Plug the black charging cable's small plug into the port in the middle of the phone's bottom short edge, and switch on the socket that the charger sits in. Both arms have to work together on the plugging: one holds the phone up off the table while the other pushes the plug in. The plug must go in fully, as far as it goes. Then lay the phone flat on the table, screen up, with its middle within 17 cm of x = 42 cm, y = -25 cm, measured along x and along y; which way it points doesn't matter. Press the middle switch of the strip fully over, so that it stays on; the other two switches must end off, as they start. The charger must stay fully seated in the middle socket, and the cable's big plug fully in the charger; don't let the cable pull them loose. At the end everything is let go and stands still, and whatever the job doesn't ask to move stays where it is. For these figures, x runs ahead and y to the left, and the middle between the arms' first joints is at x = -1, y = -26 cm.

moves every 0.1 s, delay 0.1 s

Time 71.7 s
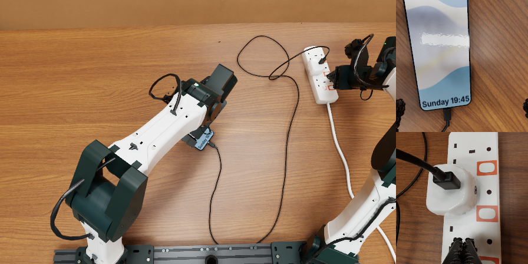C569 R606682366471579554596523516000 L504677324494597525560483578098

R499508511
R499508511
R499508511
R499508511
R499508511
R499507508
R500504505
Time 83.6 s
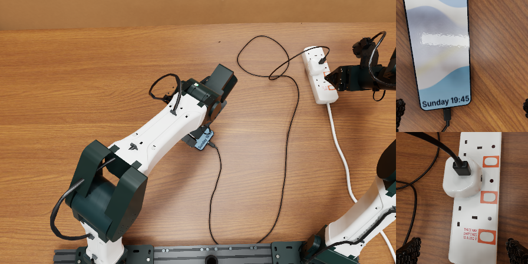C569 R607673360470580552595521522069 L504677324494597525560483578098

R501491496
R499498497
R499502497
R499502498
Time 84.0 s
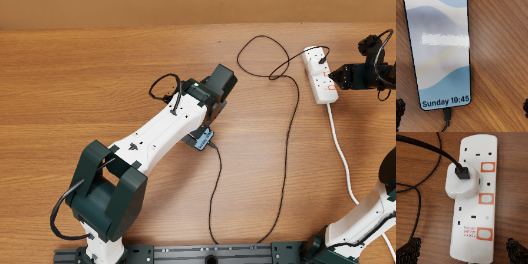C569 R608669359471579554595521522069 L504677324494597525560483578098

R499502498
R499502498
R499502498
R499501498
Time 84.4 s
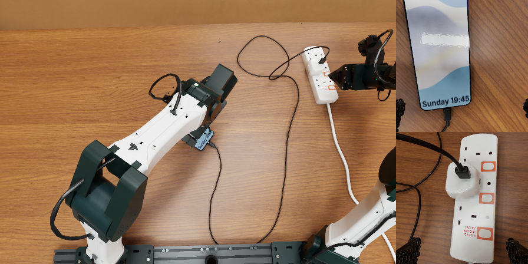C569 R608669359471579554595521522069 L504677324494597525560483578098

R500501498
hold
hold
hold
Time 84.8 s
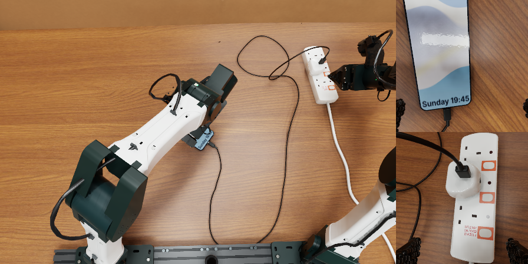C569 R608669359470579554595521522069 L504677324494597525560483578098

hold
hold
hold
hold
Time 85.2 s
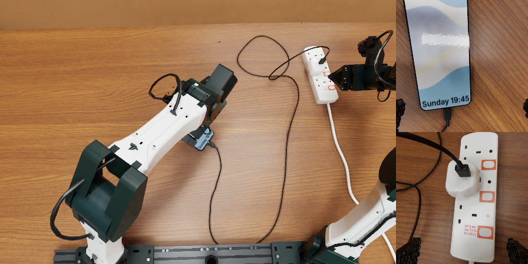C569 R608670359470579553595521522069 L504677324494597525560483578098

done
